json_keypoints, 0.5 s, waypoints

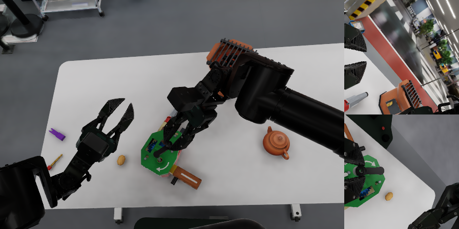R 383 71 163, -39 57 -72, 83 56 0, 20. L 467 186 249, 89 -36 -26, -45 -76 -47, 19. Camera 155 -3 854, 42 9 -90, 3 -100 -9
{"right": {"points": [430.4, 2.8, 249.4, 366.8, 60.2, 163.0, 399.5, 82.6, 162.9]}, "left": {"points": [359.9, 229.2, 280.9, 458.6, 171.0, 239.9, 476.1, 200.9, 258.5]}}

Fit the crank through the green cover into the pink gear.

{"right": {"points": [430.7, 2.9, 235.6, 375.2, 65.9, 149.3, 391.7, 77.2, 149.3]}, "left": {"points": [360.0, 229.3, 280.7, 458.5, 170.9, 239.6, 476.2, 201.0, 258.3]}}
